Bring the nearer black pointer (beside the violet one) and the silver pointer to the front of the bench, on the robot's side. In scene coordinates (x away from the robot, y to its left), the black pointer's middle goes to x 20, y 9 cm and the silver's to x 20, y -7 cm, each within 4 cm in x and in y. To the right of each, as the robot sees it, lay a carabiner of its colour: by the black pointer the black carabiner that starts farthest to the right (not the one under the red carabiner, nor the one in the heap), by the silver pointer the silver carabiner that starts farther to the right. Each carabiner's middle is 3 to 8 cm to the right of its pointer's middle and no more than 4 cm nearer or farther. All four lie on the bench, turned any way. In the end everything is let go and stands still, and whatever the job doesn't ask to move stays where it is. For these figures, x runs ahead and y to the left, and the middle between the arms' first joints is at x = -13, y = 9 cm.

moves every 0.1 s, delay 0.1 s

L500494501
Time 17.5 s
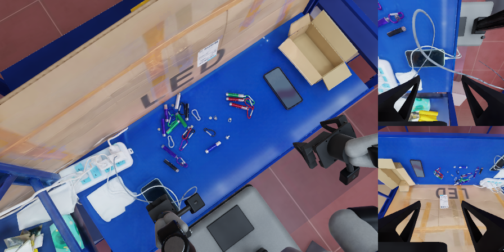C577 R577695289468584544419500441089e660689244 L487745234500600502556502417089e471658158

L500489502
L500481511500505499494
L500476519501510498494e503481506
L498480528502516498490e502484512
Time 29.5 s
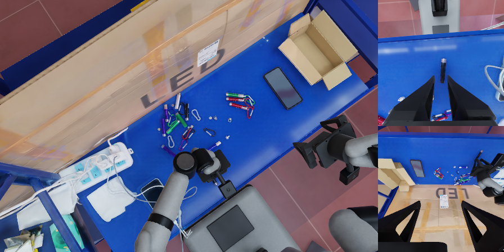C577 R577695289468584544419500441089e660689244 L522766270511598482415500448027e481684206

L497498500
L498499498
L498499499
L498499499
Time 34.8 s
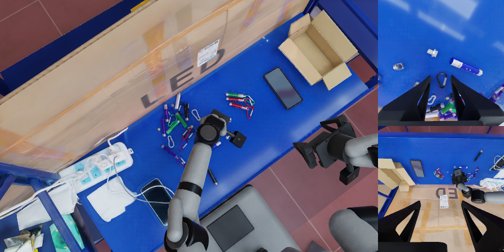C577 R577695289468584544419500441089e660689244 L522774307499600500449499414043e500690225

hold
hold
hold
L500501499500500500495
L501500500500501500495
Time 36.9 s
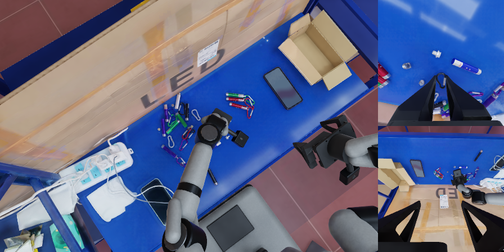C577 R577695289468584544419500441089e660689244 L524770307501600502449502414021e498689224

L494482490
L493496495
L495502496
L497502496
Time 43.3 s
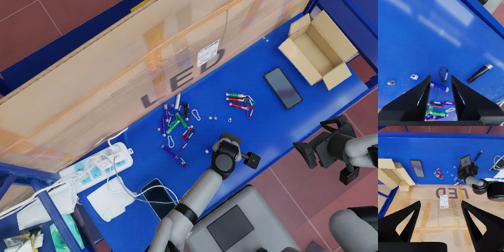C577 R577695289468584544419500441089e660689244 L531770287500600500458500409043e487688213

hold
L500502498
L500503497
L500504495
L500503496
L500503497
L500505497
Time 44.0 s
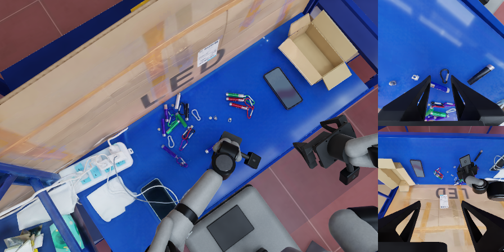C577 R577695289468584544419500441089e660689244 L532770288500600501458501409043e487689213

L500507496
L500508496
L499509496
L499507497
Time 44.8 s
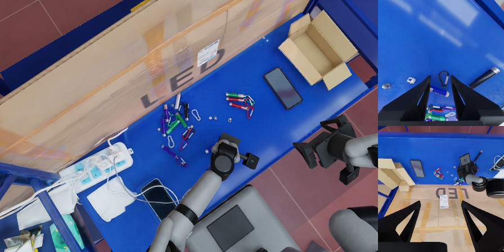C577 R577695289468584544419500441089e660689244 L531773287500600501459501409043e488690213

L502506497
L502506496
L502507496
L500500500500500500500
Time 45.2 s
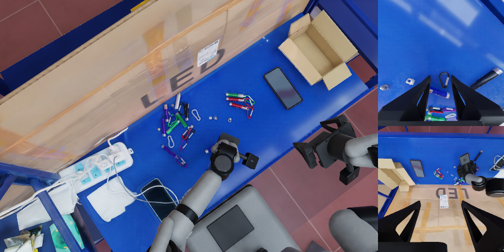C577 R577695289468584544419500441089e660689244 L531774288500600501459501409044e488691213

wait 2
L500500498
L500499497
L500499497
L500499496500500500495
L498500494500500500495
L497501494500500500494
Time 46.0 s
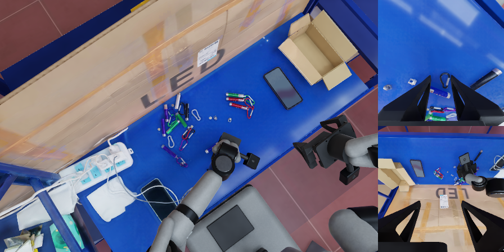C577 R577695289468584544419500441089e660689244 L532774287501600502458502409041e488691213

L497502495499500501494
L499501496499500501494
L499501496499500500494
L499501496499500500494
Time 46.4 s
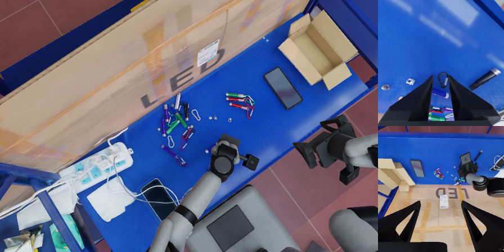C577 R577695289468584544419500441089e660689244 L531774287501600502458502409032e487690212

L499501497499500501494
L499501498499500501494
L500500498500499500494
L499500499500499500494
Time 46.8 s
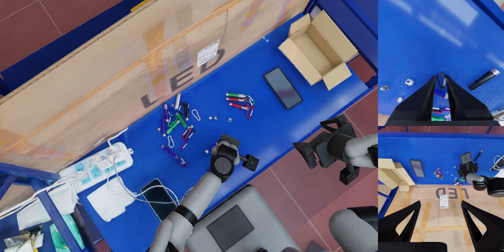C577 R577695289468584544419500441089e660689244 L531774286500600502458502409023e487690212

L500500499499500500494
L499501499499500500494
L500501500500500500495
L500500500500500500507
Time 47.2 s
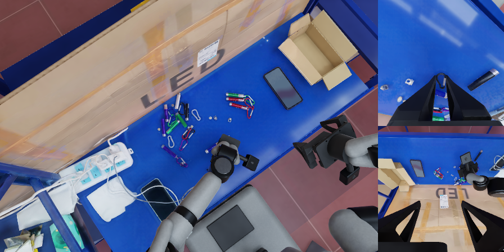C577 R577695289468584544419500441089e660689244 L531774286500600502459502409021e487690212

L500492499
L499485498
L496476494
L493471491
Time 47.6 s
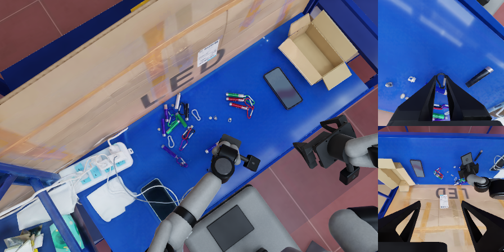C577 R577695289468584544419500441089e660689244 L532770285501600502458502409021e486688211

L493481493
L495493498
L497499500
hold
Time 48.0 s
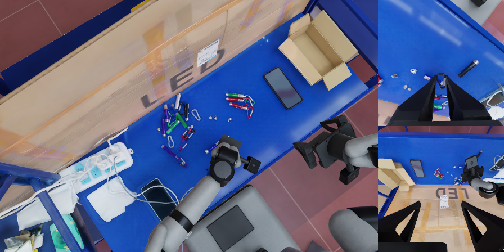C577 R577695289468584544419500441089e660689244 L530764284500600503457502410021e483684209

hold
hold
hold
hold
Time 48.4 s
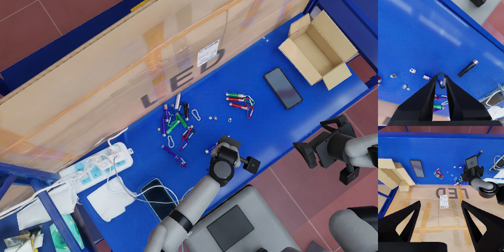C577 R577695289468584544419500441089e660689244 L530764283500600502458502409021e483684209

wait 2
L508497488
L516495475
L514497478
L506514487
L503527491499500501500
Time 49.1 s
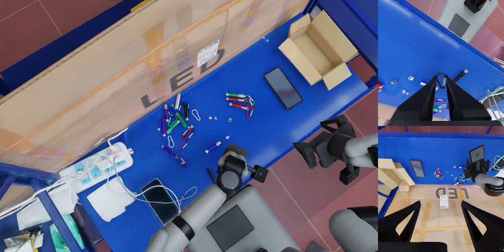C577 R577695289468584544419500441089e660689244 L535763277501600501458502409021e482684207

L506526491
L508518495
L506511503
L502509503
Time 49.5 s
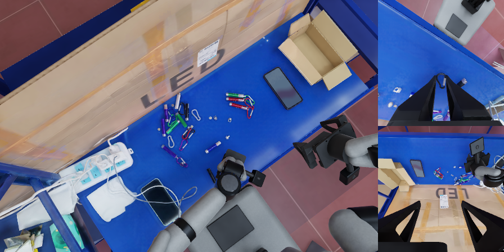C577 R577695289468584544419500441089e660689244 L535772273500600499459499409021e483688206

L503506501
L504502501502501500514
L504502502502501500514
L504501502501501500509
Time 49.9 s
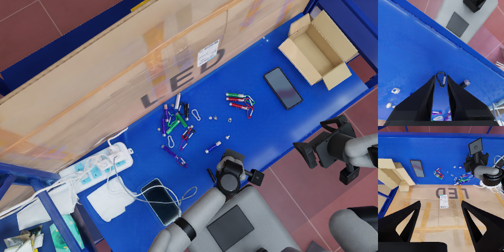C577 R577695289468584544419500441089e660689244 L534773274500600499460499408029e483689206

L504501501
L503501501
L502501500
L501493501
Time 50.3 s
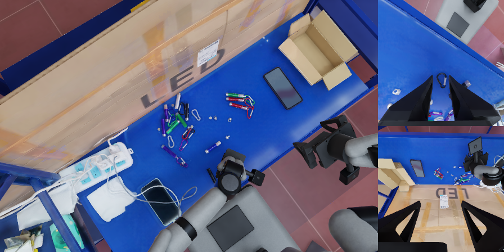C577 R577695289468584544419500441089e660689244 L535773274500600500460500409033e483689207

L501486501
L498476503
L494470506
L492480506
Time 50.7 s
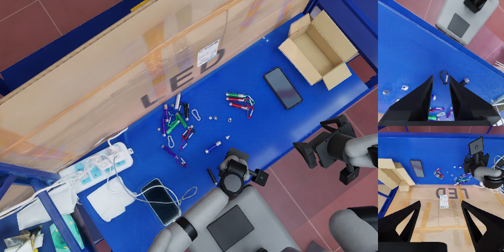C577 R577695289468584544419500441089e660689244 L536768275501600501458501409033e483687207

L496492502
L499500497
L499500496
L499500497
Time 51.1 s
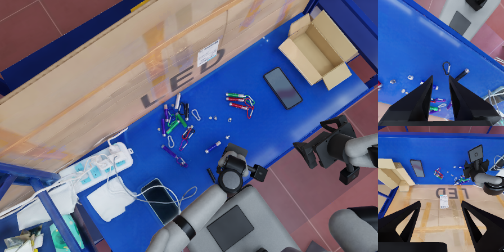C577 R577695289468584544419500441089e660689244 L535764277500600502459502409033e482684207

L500500498
hold
hold
L496498507501504502500
L491496516503508505500
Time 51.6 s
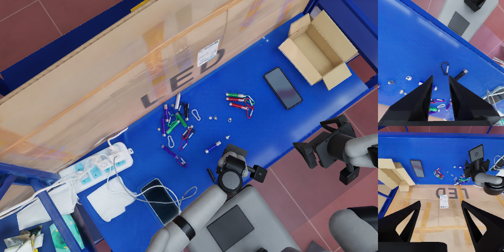C577 R577695289468584544419500441089e660689244 L535764276500600501458501409033e482684208

L484497527504510507500
L483494536505511507500
L484494536505510506500
L484496536505509506500
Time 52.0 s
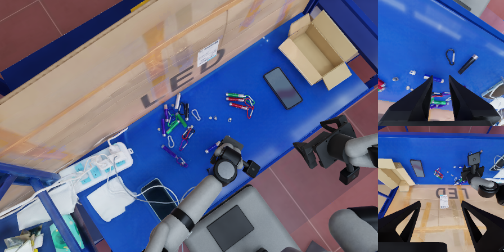C577 R577695289468584544419500441089e660689244 L528764285492600504447499416033e484682211

L484498537505510506500
L485497538506510505500
L487498537507510504506
L487500537507510504506
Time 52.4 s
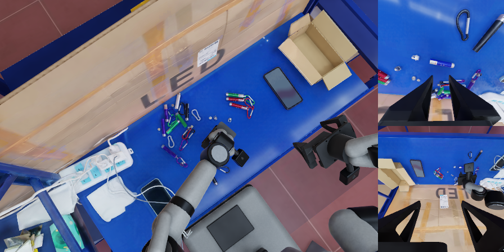C577 R577695289468584544419500441089e660689244 L521764298485598511436498423034e488681217

L486501536506510504500
L488502534506510504500
L491503530505509503500
L495503525504508502500
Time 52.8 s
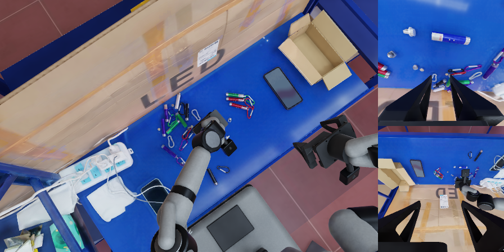C577 R577695289468584544419500441089e660689244 L513766310480596520426498432038e494681223

L497502522504506502500
L499502517504505501500
L500503513503505500500
L500503511503504500500
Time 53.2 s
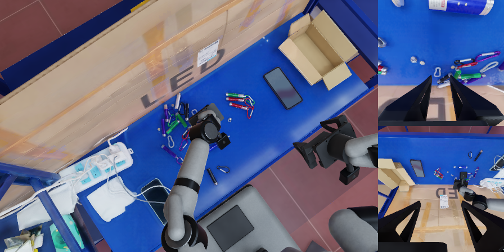C577 R577695289468584544419500441089e660689244 L510767317478594525422498438038e499681227

L500503509502503500500
L502502507502503500500
L502501507502503500500
L501502507502503500500
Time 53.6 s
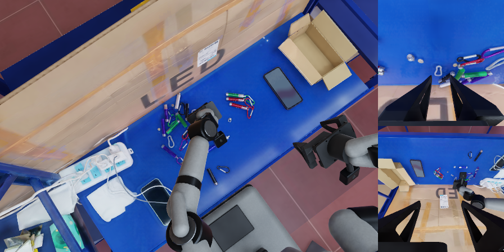C577 R577695289468584544419500441089e660689244 L509768320478593528419499441038e502681229

L500502507502503500500
L501502507502503500500
L503501505
L504499503
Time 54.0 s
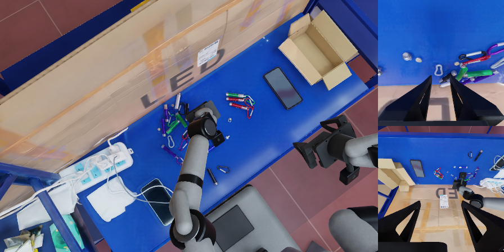C577 R577695289468584544419500441089e660689244 L508769322477592530418498443038e504681230

L503499502
L503499502
L503499502
L503499502
L502499502
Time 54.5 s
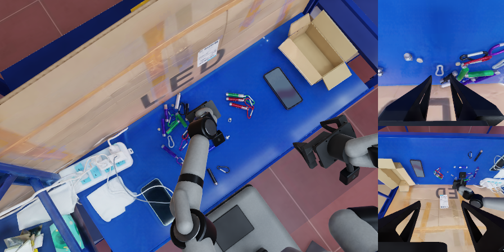C577 R577695289468584544419500441089e660689244 L508769322478593531417499444038e504681230

hold
hold
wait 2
L500501501500496500500
L500503503500493500500
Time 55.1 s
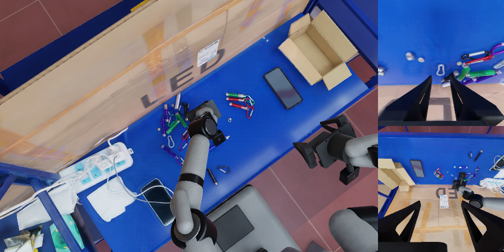C577 R577695289468584544419500441089e660689244 L509769323478593531417500444038e504681231

L500504503499491500500
L500504502499494500500
L499504501
L499505500
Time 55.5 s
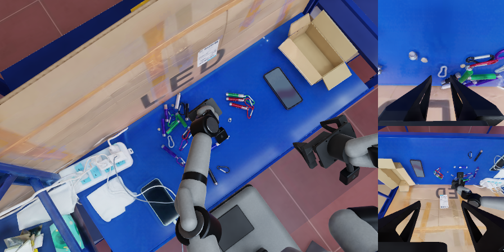C577 R577695289468584544419500441089e660689244 L509770323477593529422500438038e507682232

L498505500
L499505501
L500504501
L501503501
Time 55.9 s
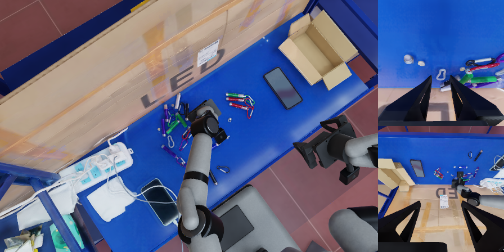C577 R577695289468584544419500441089e660689244 L509773323476593528422499437038e508683232

L500503501
L500503501
L500504501
L500504501
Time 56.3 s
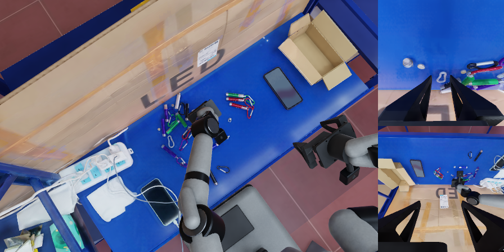C577 R577695289468584544419500441089e660689244 L509774323476593528422499437038e509684233

L500505500
L500500500
L500500500500500500500
L498499500
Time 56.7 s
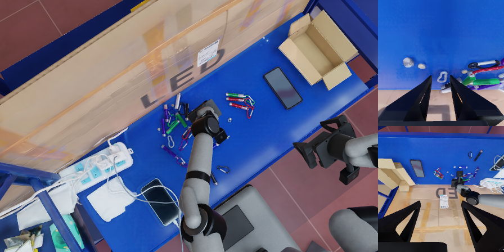C577 R577695289468584544419500441089e660689244 L509774323476593528422499438038e509684233

L498499500
L499500500500500500495
L499499500500500500495
L499499500500500500494
L499500500500500500494
L500500500500500500494
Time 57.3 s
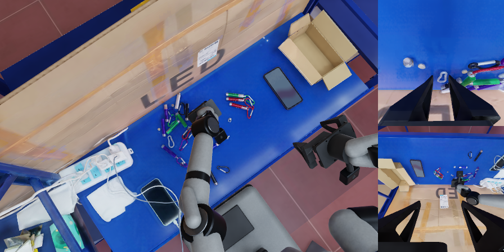C577 R577695289468584544419500441089e660689244 L509774323476593528422499438031e509684233

L500500500500500500494
L499500500500500500494
L500500500500500500494
L500500500500500500494
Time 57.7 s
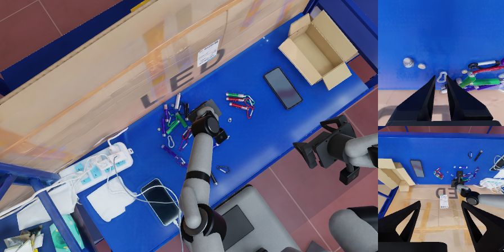C577 R577695289468584544419500441089e660689244 L509774323476593528422499438022e509684233

L500500500500500500494
L500500500500500500494
L500500500500500500494
L500500500500500500495
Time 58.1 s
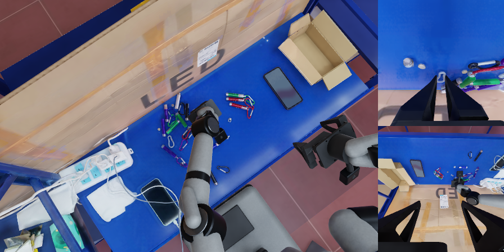C577 R577695289468584544419500441089e660689244 L509774323476593528422499438016e509684233

L500500500500500500495
L500492499500500500507
L501485499
L502475497
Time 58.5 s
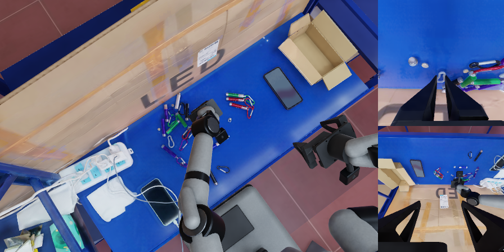C577 R577695289468584544419500441089e660689244 L511772324478593529421501438016e508683232

L501471493
L498482494
L493494497500498502500
L492502497499498502500
